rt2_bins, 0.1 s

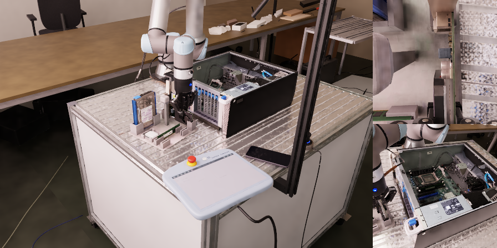R 460 -289 61, 1 0 -100, -11 99 0, 20. Camera 1422 -1109 746, -65 57 -50, 66 76 0

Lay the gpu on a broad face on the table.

0 128 128 128 128 128 128 255
